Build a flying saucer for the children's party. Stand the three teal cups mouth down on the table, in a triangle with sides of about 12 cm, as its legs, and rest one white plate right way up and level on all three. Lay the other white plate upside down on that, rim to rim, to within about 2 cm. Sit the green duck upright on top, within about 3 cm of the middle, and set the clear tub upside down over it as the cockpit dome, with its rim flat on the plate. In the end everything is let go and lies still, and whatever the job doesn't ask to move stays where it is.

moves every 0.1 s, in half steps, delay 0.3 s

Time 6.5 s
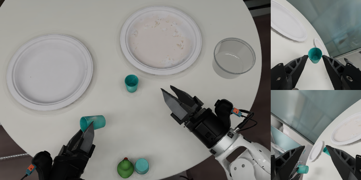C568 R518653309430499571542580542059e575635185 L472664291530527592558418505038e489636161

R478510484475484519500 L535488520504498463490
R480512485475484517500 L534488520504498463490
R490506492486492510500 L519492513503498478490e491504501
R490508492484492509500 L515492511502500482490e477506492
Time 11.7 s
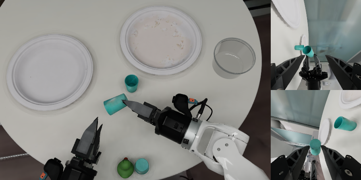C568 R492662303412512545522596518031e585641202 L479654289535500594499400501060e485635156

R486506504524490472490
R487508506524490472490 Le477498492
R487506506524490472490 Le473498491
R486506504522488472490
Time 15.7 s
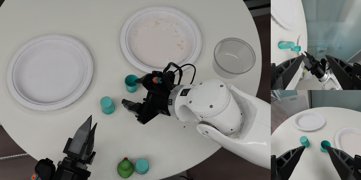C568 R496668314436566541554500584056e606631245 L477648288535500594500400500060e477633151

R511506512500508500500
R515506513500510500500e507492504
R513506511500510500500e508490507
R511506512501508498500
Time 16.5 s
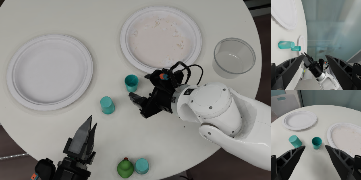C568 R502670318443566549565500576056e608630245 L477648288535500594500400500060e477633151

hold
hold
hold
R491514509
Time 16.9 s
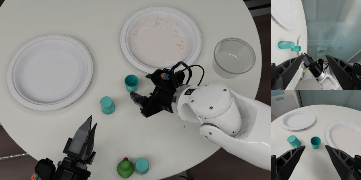C568 R502671319443566550566500575056e608630245 L477648288535500594500400500060e477633151

R484524516
R483526513
R491516508
R492512506
R489512507e496494520
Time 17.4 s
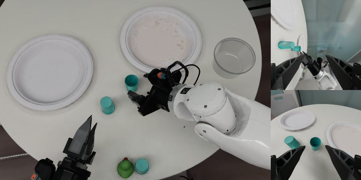C568 R500674321444566550566500575056e606631247 L477648288535500594500400500060e477633151

R489512507e496494520
R493512508
R492512506
R490510505
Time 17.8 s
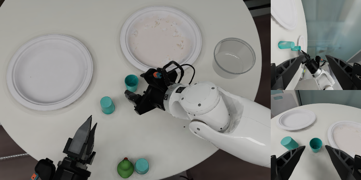C568 R498676322443566550566500575056e604631249 L477648288535500594500400500060e477633151

R492510506
R495506503500498500460
R498502499500498500460
R500500500500500500460
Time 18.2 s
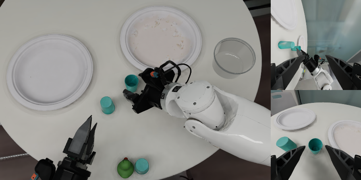C568 R497679324444566550566500575056e603631250 L477648288535500594500400500060e477633151

R500500500500500500463
R500500500500500500463
R500500500500500500463
hold
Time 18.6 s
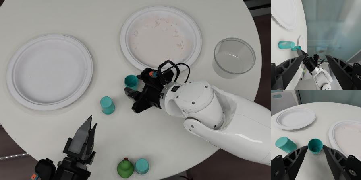C568 R497679324443566549566500575039e602631250 L477648288535500594500400500060e477633151

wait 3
R500478500497506509490
R500454500493512521490
R499448496490516528490
R499456491489516532490
R497470484487516534490
R500478481484516535490
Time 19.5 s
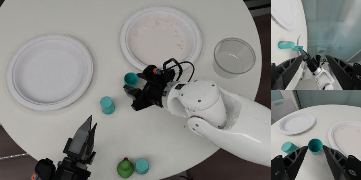C568 R496675324441563550569507572038e603632249 L477648288535500594500400500060e477633151

R499482478484514535490
R499482478484512535490
R497482478482510534490
R498482480482510534490
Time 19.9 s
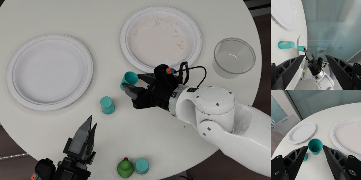C568 R496667321432551552572534561038e605634239 L477648288535500594500400500060e477633151

R498482480480510534490
R498482480480508534490
R498480480480506534490
R500482481478506533490e489508456
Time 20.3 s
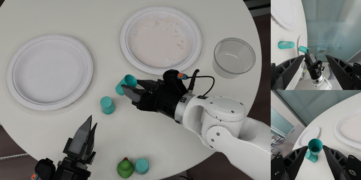C568 R495664317424540552564558550038e606635231 L477648288535500594500400500060e477633151

R502484482478506533490e487508456
R502486482478504533490
R501486484477504532490
R499484483477502532490
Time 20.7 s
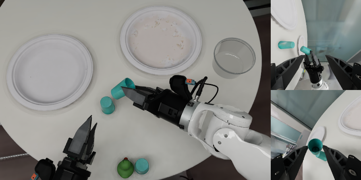C568 R494659312418528550549579537038e605636223 L477648288535500594500400500060e477633151

R499484483477500532490
R501486484477500530490
R501488484478498528490
R499488483478498528490
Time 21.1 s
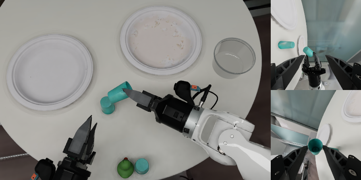C568 R493656308413515547528593522038e603637217 L477648288535500594500400500060e477633151

R501492490483498520490
R501494492489498513490
R501494496493500508490 L507506504
R501498496494500504490 L512510508
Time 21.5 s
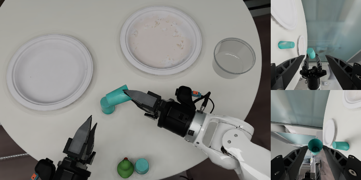C568 R493653305411505545509599507038e601637214 L477648288535500594500400500060e477633151

R501498496497500503490 L514512509
R501498498499498504490 L512510508
R501496498499498504490 L512508508500498500500
R502498501497500503490 L512508508
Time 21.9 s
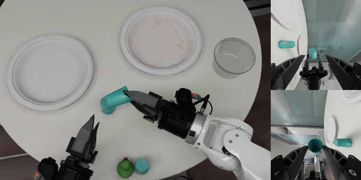C568 R493652304410502544503600502038e601637213 L478649289535500594500400500060e477633152

R503496499 L513508506
L509506505
L503502503
hold
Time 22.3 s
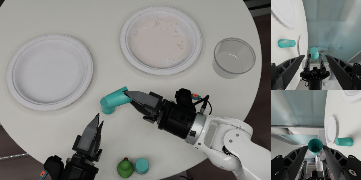C568 R493652304410501543501600501038e601637213 L481651290534500594500400500060e478634153

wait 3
L512500521
L523500539
L527498541500498500500
L520498534
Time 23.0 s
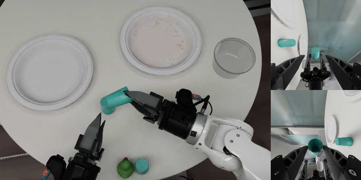C568 R493651303410501543501600500038e601637213 L482652291534500594500400500060e479635154

L516500527
L511500525
L506502513500500500460
L503500505500500500460
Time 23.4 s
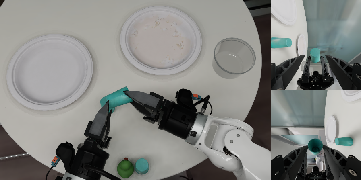C568 R493651303410501543501600500038e601637213 L486651298533500594500400500060e481637159

L500500500500500500460
L500500500500500500468
L500500500500500500468
L500500500500500500468
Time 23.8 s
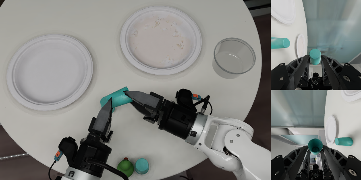C568 R493652303410501543501600500038e601637213 L487651301533500594500400500033e481638162

R500500500499500502523
R500500500499500502523
R500500500499500502519
hold
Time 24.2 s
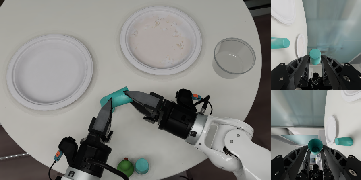C568 R493652303410501543501600500039e601637213 L487651301533500594500400500033e481638162

hold
hold
hold
R529500495
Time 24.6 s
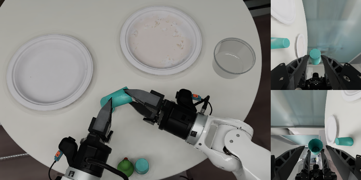C568 R493651303410500543500600500060e601637212 L487651301533500594500400500033e481638162

R558500490
R555502493
R546508484510496489500 L506506506499504515490
R547512472520492479500 L515512513499508529490
R532516468524490472500 L518514516499510535490
R512516470525488470500 L520512517498512537490
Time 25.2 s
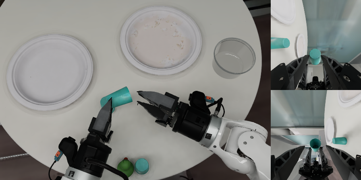C568 R502652302410500543501600501060e607633210 L487652301533501594502400500033e480639162

R503512472526486473500 L520510515498512537490
R505512472527486475500 L520508515501514536490
R505514472527486475500 L520510515501514536490
R503514472525486475500 L518512516501516536490
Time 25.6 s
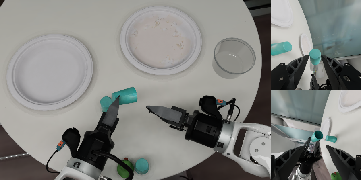C568 R507655295408511536519596519060e614626210 L490656304538512592527404502033e475641165

R503512472527484475500 L520512515501518536490
R503514473527482475500 L520514517501516536490
R503514473527482477500 L520514515501518536490
R501514471527482477500e515480511 L520514515501520534490
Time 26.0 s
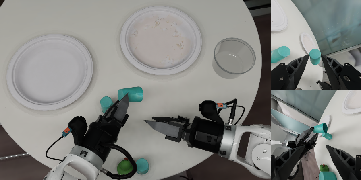C568 R507658290407522530533586539060e620621212 L494658307543523587551414497033e468643170

R502514469526480479500 L518514516503520535490
R504512470526478479500 L518516516503520535490
R503514472528478480500 L518516515501520534490
R500514468527478482500 L518516515501520534490
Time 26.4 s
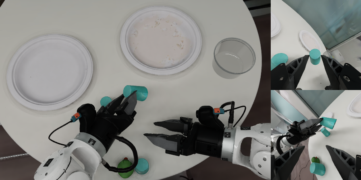C568 R508662284408533523540570559060e624617216 L498661310547534582571430489033e460644177

R500514468525476481500 L518516516504522533490
R502512469525476481500 L516516516504524533490
R501512473527476484500 L516516514504524533490
R501512471527474484500 L518514515504524531490
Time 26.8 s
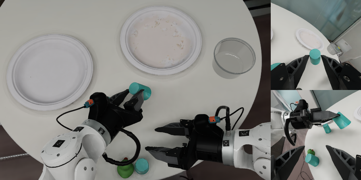C568 R509665279411542516538550578060e627612220 L502665313548544576583449476033e452644186

R501512471525474483500 L518516515503526530490
R501510473524474485500 L516516514503526530490e455474565
R501512473524474485500 L514516515504526531490e455470565
R501512471526472485500 L515518513504528531490
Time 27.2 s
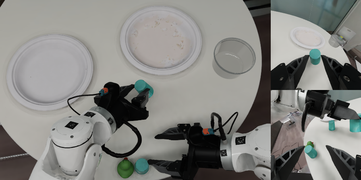C568 R510668273415552510528530591060e630607226 L505668316550553568587470460033e445641197

R499508477518478489500 L511526510503526528490
R499506483511484493500 L506534508503526528490
R502504488511488493500 L501536503501520522490
R501504490510490495500 L497530503502512513490
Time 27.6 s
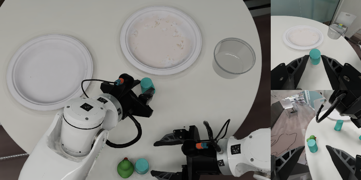C568 R510671268420559504513511599060e631604231 L509671319550562561582489444033e437636210

R499504489510490495500 L496528499500504506490
R499504489508488494500 L496524499
R498502493505492497500 L498514499500500500524e492492506
R500500500 L499508497500500500524e490492505
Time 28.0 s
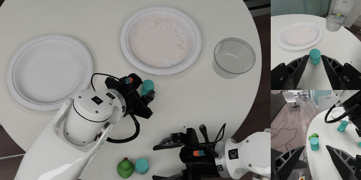C568 R511672266422563502505503600060e631603234 L510677320549567556575500434033e435632216

R501500498 L494506498499500502520
hold
hold
hold
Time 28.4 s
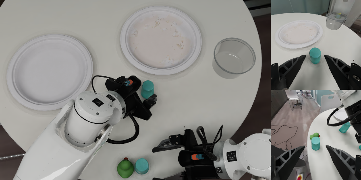C568 R511673264423564500501500600060e631603234 L509679320549567556575500434054e433631217

hold
L489478488
L479454476
L466442480
L461450489
L464460494
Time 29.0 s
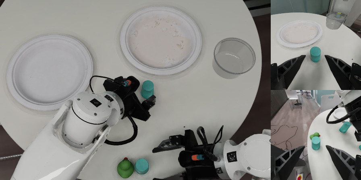C568 R511673264423564501501500600060e631603234 L507677318548568555575500434056e432630216

L472464497
L486478497e478480501
L487484500500502500470e478478503
L486486497499502502470
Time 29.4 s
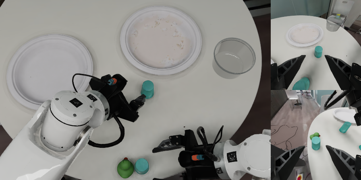C568 R511673264423564501501500600060e631603234 L500668316548568555575500434056e426627213

L485484499502500501483
L489486501
L490488499
L490488499e482478504
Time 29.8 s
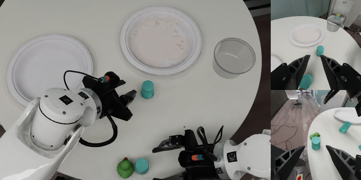C568 R511673264423564501501500600060e631603234 L497665316548568555575501434027e422624213

L489486501e479476506
L489490501
L498494499
L503496499
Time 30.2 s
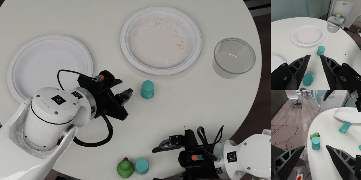C568 R511673264423564501501500600060e631603234 L494663316548568556575500434027e420621212

L503496499
L503496499
hold
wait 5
R487514502
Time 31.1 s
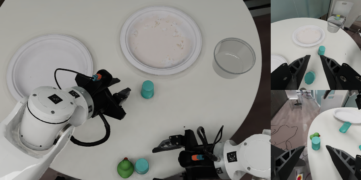C568 R511673264423564501501500600060e630604234 L493662316548567556575501434027e418620212

R473530504
R470534501
R475530500
R480522497
R484518497
R491510497498500499460
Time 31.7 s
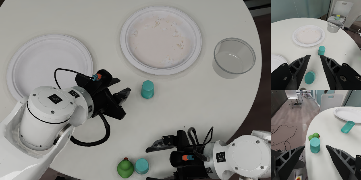C568 R506677265423564501501499600060e627612233 L493662316548567556575501434027e418620212

R497506497498500499460
R499502497498500499460
R501502498498500499467
R501502498498500499468
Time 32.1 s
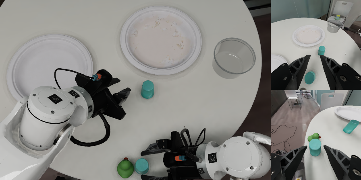C568 R504680265423564501501500600040e624616232 L493662316548567556575501434027e418620212

R501502498498500499468
R511474506
R520446511
R515434526
R505440535
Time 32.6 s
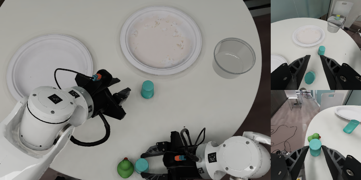C568 R504679265423564501501501600034e624615233 L493662316548567556575501434027e418620212

R500464525
R498484512
hold
hold
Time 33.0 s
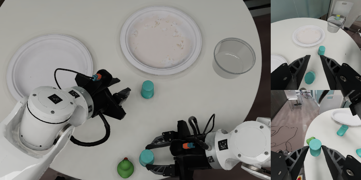C568 R506669270424564500501501600034e627610236 L493662316548567556575501434027e418620212

R497504527502502501490
R495512553502504501490
R494520568500508500490
R493522571500508500490
R494518561501506498490
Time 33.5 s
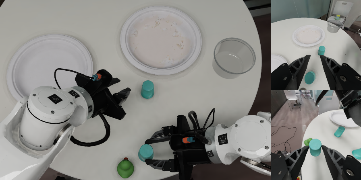C568 R506668274423564501502500600034e626611237 L493662316548567556575501434027e418620212

R497530546501506498490
R497540533
R499538515
R500526506
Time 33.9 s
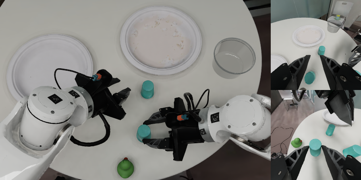C568 R505673286424565505507500600034e621618240 L493662316548567556575501434027e418620212

R498518499
R498516499
R498510499502502501524
R500504500502502501524
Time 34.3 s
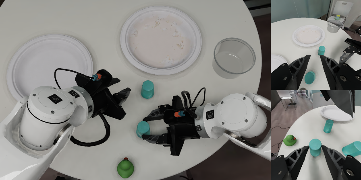C568 R505679289424565506508500600034e619621240 L493662316548567556575501434027e418620212

R501502498500500500520
hold
hold
hold
